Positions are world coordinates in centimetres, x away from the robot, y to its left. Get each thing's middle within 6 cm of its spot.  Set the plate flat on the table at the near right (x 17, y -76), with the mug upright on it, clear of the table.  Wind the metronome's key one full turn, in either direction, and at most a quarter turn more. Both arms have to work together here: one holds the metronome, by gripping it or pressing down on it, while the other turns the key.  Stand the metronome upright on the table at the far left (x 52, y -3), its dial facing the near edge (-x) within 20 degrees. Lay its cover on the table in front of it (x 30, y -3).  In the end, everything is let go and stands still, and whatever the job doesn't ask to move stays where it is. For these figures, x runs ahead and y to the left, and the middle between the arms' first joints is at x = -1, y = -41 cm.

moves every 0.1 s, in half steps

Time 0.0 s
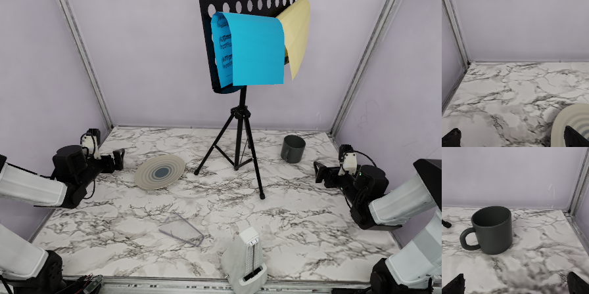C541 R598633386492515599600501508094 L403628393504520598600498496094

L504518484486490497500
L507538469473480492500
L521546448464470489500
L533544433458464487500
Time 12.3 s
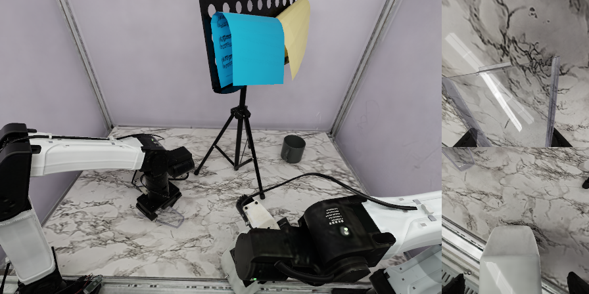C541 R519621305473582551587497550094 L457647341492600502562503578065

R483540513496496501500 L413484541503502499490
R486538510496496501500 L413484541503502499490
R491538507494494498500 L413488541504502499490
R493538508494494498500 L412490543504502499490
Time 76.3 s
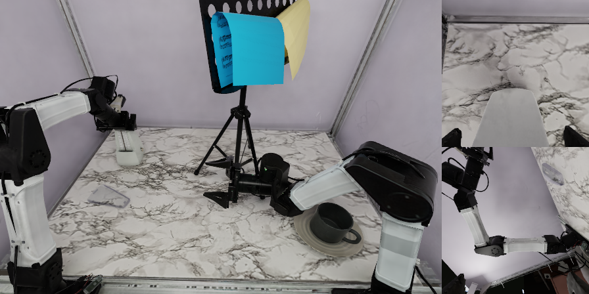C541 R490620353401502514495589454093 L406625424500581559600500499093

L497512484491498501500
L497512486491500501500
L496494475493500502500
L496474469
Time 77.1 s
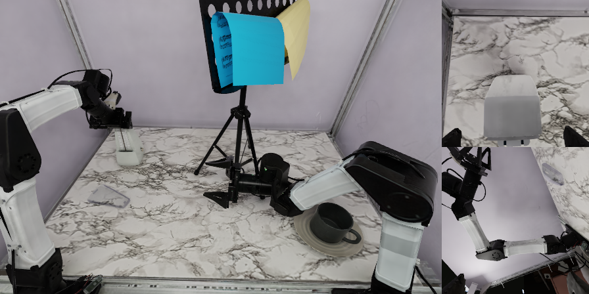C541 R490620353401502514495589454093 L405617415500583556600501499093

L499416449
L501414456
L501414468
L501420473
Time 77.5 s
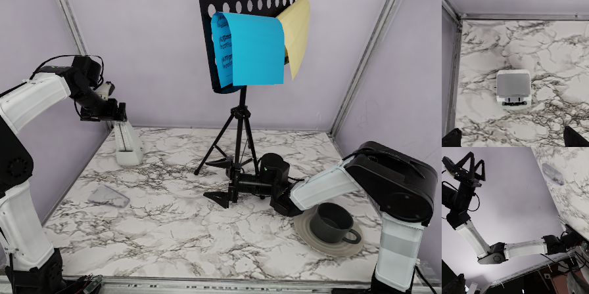C541 R490620353401502514495589454093 L405606410500582557600500499093

L501446479
L502470484
L502490488
L503494492
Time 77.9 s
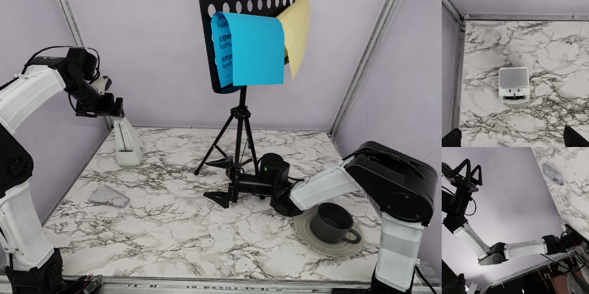C541 R490620353401502514495589454093 L405602408500583555600501499093

L503490499
L501488503
L501490504
L501492504
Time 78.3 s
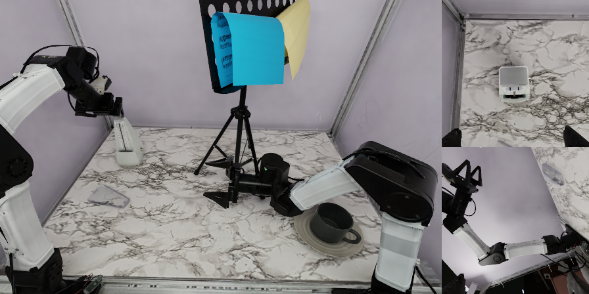C541 R490620353401502514495589454093 L405601408500583555600501499093

L501494503
L501496503
hold
hold
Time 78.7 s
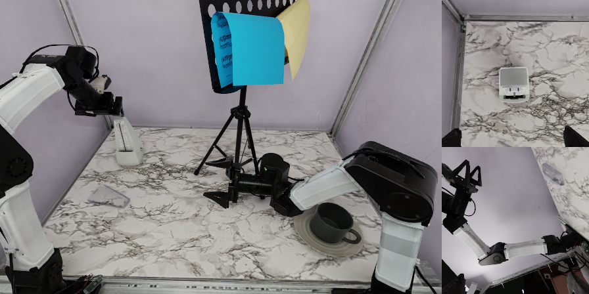C541 R490620353401502514495589454093 L405600408500583556600501499093

hold
hold
hold
hold
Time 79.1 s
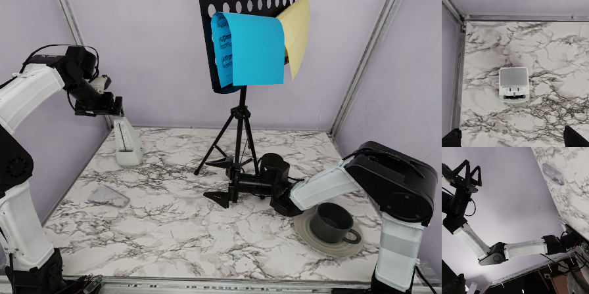C541 R490620353401502514495589454093 L405600408500583556600501499093

hold
hold
hold
hold
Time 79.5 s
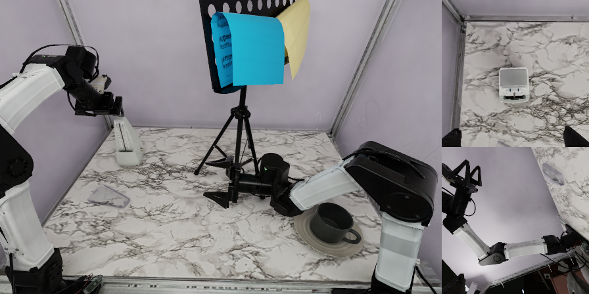C541 R490620353401502514495589454093 L405600408500583556600501499093

done
